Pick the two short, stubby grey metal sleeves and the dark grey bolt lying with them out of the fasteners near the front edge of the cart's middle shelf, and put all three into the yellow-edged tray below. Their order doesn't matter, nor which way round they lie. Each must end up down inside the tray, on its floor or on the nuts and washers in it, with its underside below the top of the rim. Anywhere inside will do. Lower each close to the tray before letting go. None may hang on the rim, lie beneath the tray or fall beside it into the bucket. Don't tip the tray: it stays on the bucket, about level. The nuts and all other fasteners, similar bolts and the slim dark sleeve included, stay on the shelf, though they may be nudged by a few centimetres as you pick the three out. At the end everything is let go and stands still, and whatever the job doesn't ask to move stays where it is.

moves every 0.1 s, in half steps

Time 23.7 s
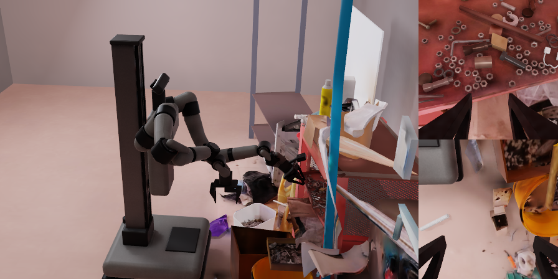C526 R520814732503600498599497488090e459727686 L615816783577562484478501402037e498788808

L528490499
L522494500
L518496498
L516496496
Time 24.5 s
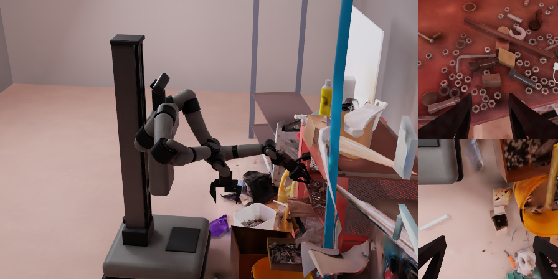C526 R520814732503600498599497488090e459727686 L621816784577562483478501402037e502783808

L510496497
L506496495
L504498496
L502500496
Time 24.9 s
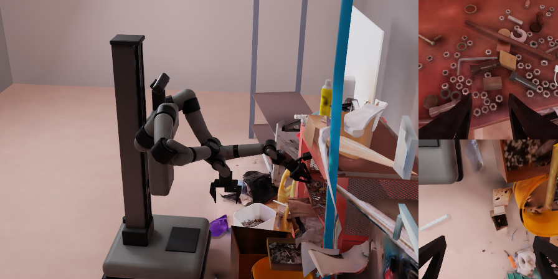C526 R520814732503600498599497488090e459727686 L621815784577562483478501402037e503782808

L504500496
L502500496
L502498496
L502498496
L502498496
L502498496
L502498496
L502498496
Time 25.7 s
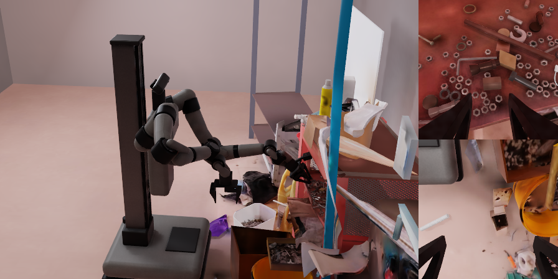C526 R520814732503600498599497488090e459727686 L621815784577562483478501403037e503782809

L502498498
hold
hold
hold
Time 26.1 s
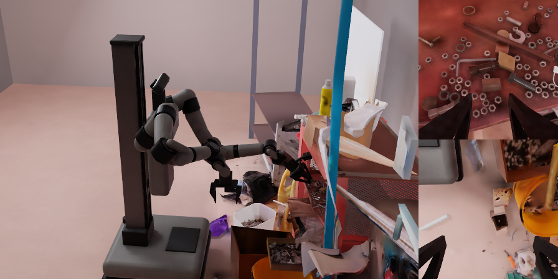C526 R520814732503600498599497488090e459727686 L622815784577562482477501403037e503782808

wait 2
L510514497
L521528494500502500500
L519528492
L515516492
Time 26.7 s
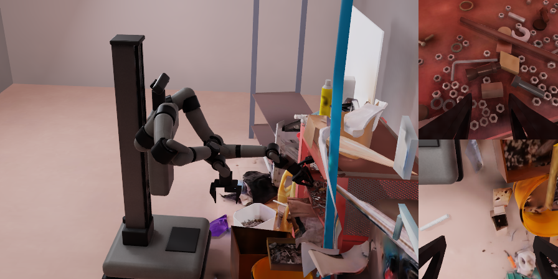C526 R520814732503600498599497488090e459727686 L624820783577562482476501403037e506778808

L513510493
L512512497
L504510500
L500506502
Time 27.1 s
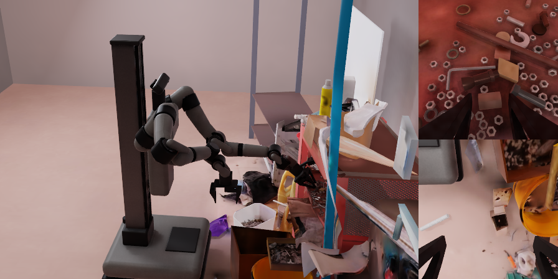C526 R520814732503600498599497488090e459727686 L627820782577561481476501403037e509773808

L498504502502500500463
L498504502500500500463
L498504504500500500477
L498506502500500502480
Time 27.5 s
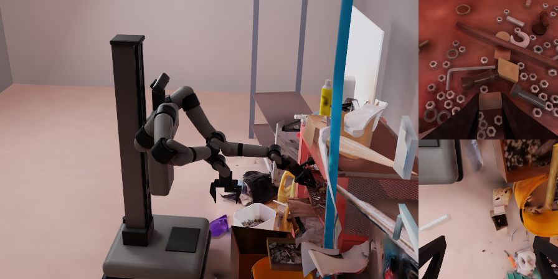C526 R520814732503600498599497488090e459727686 L627821782577561481476501403022e509773808

L498506502500500502480
L498504502500500500480
L492490505
L490468505
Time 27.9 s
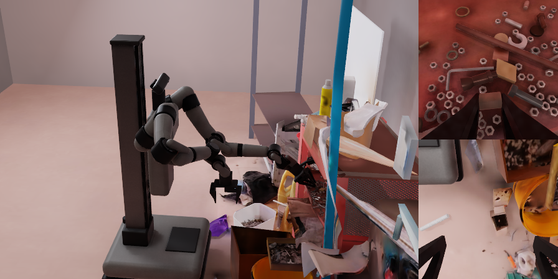C526 R520814732503600498599497488090e459727686 L627819781577561481475501403022e508775808

L490464505
L491474509
L495488507
L494506505
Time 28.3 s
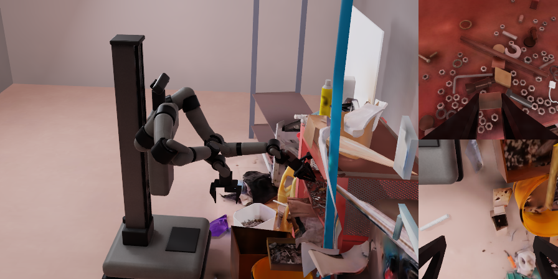C526 R520814732503600498599497488090e459727686 L626813782578560481475501403022e507777808

L494510505
L496508504
L496506504
L498504504
L498504504
L498504504
L498502504
L496504504
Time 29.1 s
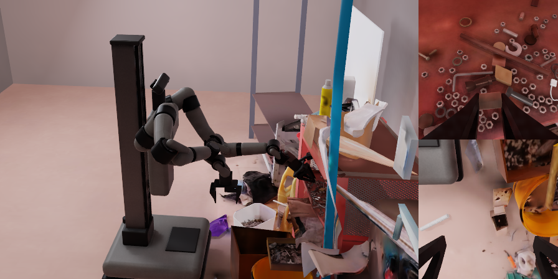C526 R520814732503600498599497488090e459727686 L626813782578560481475501403022e506777808

L496504502
hold
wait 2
L473502495500504502490
L448502488502510502490
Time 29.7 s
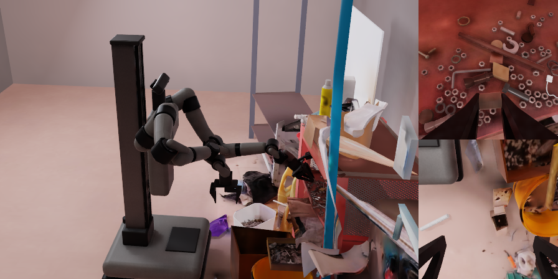C526 R520814732503600498599497488090e459727686 L624813781577560480474501403022e505779808

L432516481500512504490
L426530486500512504490
L426528486500512504490
L453520491500508504490
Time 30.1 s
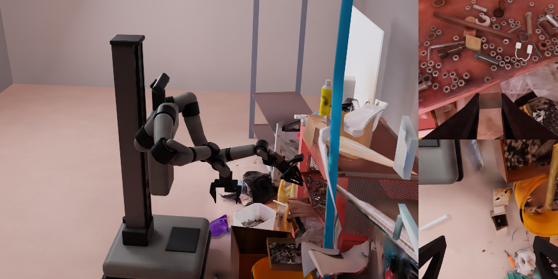C526 R520814732503600498599497488090e459727686 L609815776574562473465501406022e495792812

L460526486502508502490
L455534475502510502490
L444540462500514502490
L462538480500508504490
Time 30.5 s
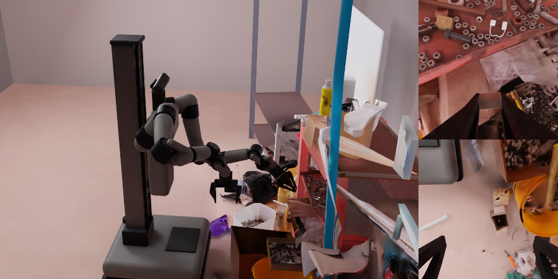C526 R520814732503600498599497488090e459727686 L601821771571563468458501409022e490796814

L470540481500508502490
L470544469500512502490
L463550456500514502490
L471544473502508502490
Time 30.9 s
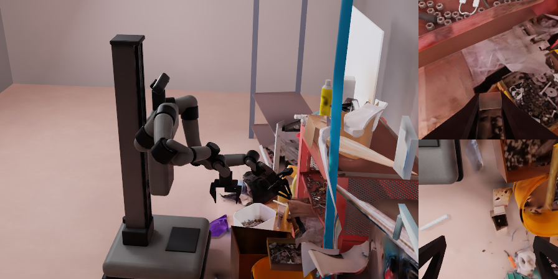C526 R520814732503600498599497488090e459727686 L595828765568563463452501413022e486799815

L471548475502508502490
L471550471502510502490
L464558462502514502490
L473546475502510502490
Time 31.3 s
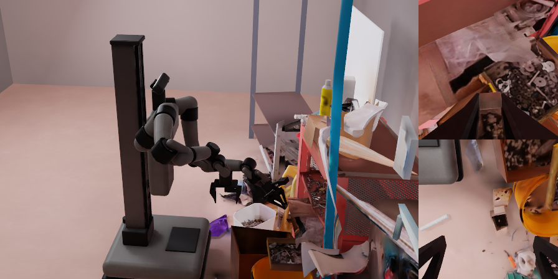C526 R520814732503600498599497488090e459727686 L590835758565564459446501416022e484800815

L473548477502508502490
L470548469502510500490
L463556460502514502490
L471546475502510502490
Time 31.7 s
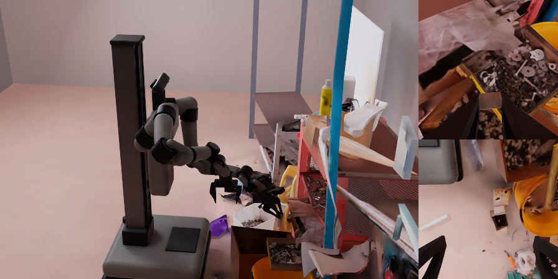C526 R520814732503600498599497488090e459727686 L584844752561565454440501420022e482801815

L475544477502508502490
L472546469502512500490
L465558460502514502490
L477538472500510502490
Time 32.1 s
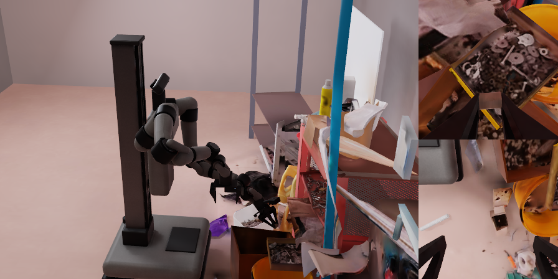C526 R520814732503600498599497488090e459727686 L578856746556567451433501425022e481801814

L487542473500506502490
L492548465500508498490
L495536474
L508532483
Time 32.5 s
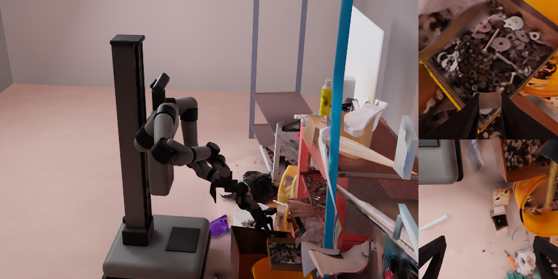C526 R520814732503600498599497488090e459727686 L574865742552568449430500429022e482800812

L522536478
L515540474
L514528476
L500500500500500500490
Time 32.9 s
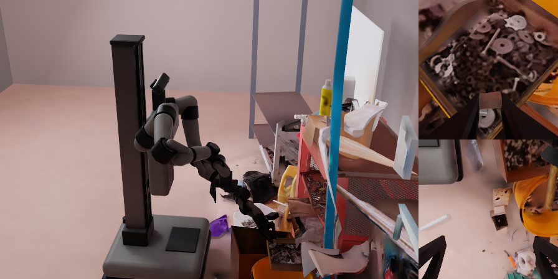C526 R520814732503600498599497488090e459727686 L576870739553567448430500429022e488796807

L500500500
hold
hold
hold
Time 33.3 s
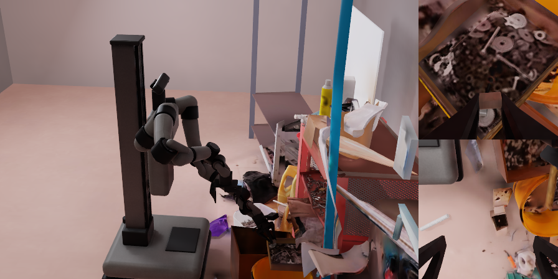C526 R520814732503600498599497488090e459727686 L576871739553567448430500429022e488796807

hold
hold
hold
hold
L508500497
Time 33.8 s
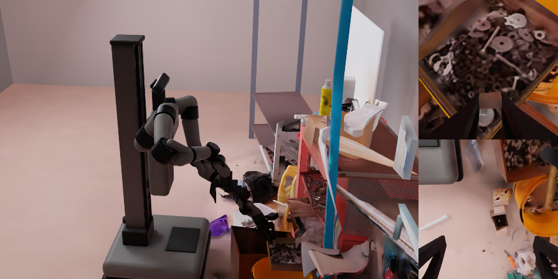C526 R520814732503600498599497488090e459727686 L576871739553567448430500429022e487796807

L513504493
L513508489502500498490
L514500480
L508496485500500498514
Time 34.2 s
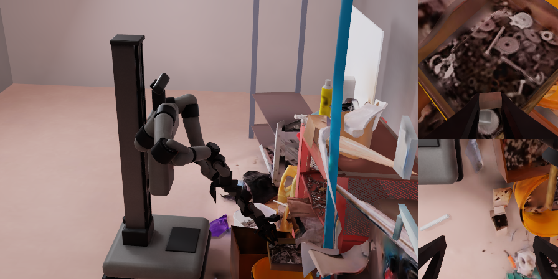C526 R520814732503600498599497488090e459727686 L578873739554567449430501428022e492791804

L501496490500500500510
L501496494500500498509
L500498496
L499496494
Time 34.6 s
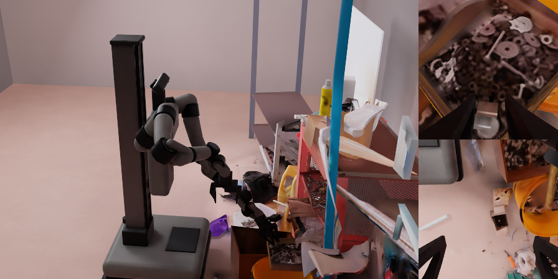C526 R520814732503600498599497488090e459727686 L579872738554567448430501428030e493790803

hold
L492480503
L487460511
L488440534
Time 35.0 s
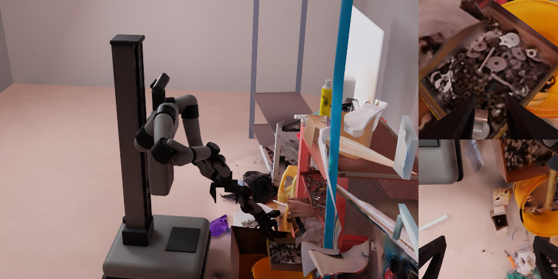C526 R520814732503600498599497488090e459727686 L578863736554565446430500429030e489795808

L486440558504494502500
L505438562504486500500
L526436555502478498500
L533450547500480498500
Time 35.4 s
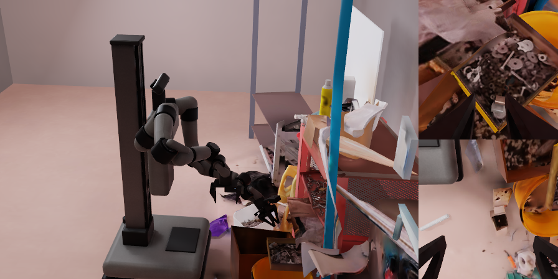C526 R520814732503600498599497488090e459727686 L580850747560565453437501422030e483801816

L528460537500486498500e507498511
L512486521502492502500e507498509
L505498513
L504498504
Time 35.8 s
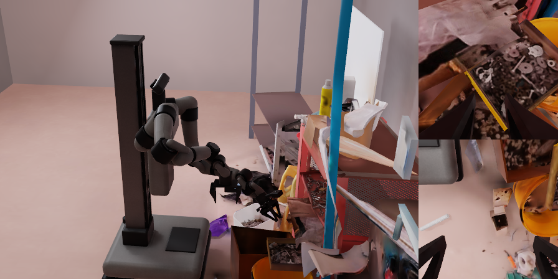C526 R520814732503600498599497488090e459727686 L582848750561565455441501419030e483801817

hold
hold
hold
hold
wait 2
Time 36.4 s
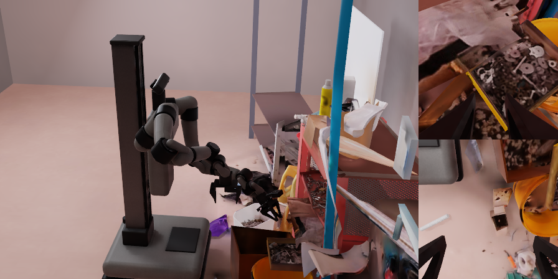C526 R520814732503600498599497488090e459727686 L582847751562565456441501419030e483800817

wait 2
L511484511
L522468520500498500500
L542438534498494496508
L551422541498494496508
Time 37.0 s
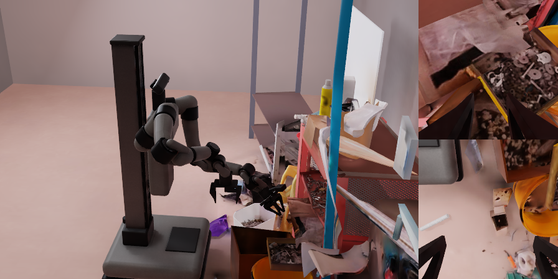C526 R520814732503600498599497488090e459727686 L587840756563565458444501417035e486799818

L555418544498494498509
L555418544498494498505
L557416542498494498508
L557416540498494498506
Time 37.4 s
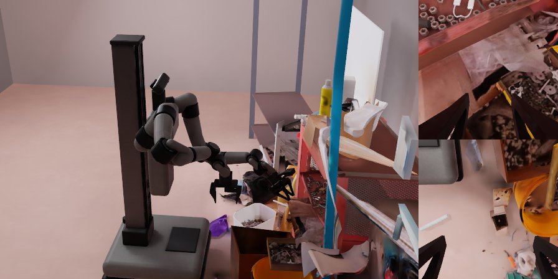C526 R520814732503600498599497488090e459727686 L598825766566565462449501414045e493794820

L560432534498496498507
L561450524498498496505
L554466516
L531482505
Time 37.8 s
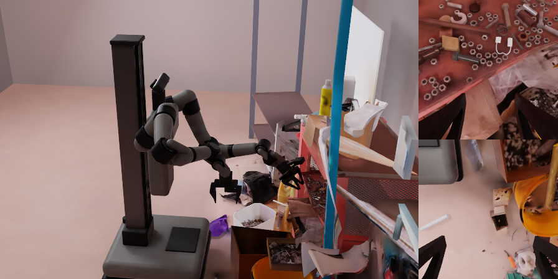C526 R520814732503600498599497488090e459727686 L609816772568564464452502412050e501787820

L528492501
L532496501
L535496504
L532488502
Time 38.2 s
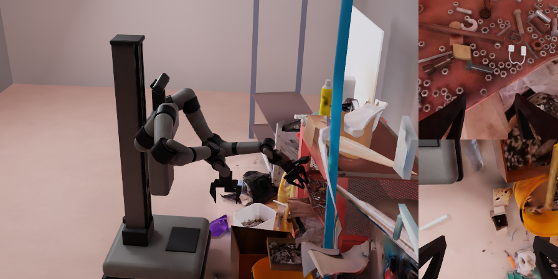C526 R520814732503600498599497488090e459727686 L615816774567565464452502412050e504783820

L524492495
L518494496
L514498496
L512498497
